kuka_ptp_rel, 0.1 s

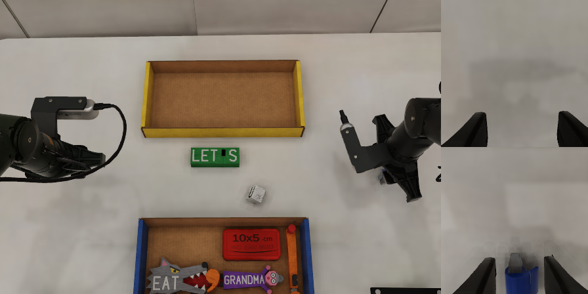R joints 0 105 -51 0 39 -104, 293 -305 39, -1 0 -100, 97 24 -1, 30. L joints -8 85 -47 1 47 -7, 270 269 128, 18 0 -98, -1 -100 0, 47. Camera -9 -11 857, 40 2 -92, 0 -100 -2

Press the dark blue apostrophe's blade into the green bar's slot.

R: PTP_REL {A1 0.00, A2 0.36, A3 0.23, A4 0.01, A5 -0.59, A6 -0.01}
L: GRIP(47.5)
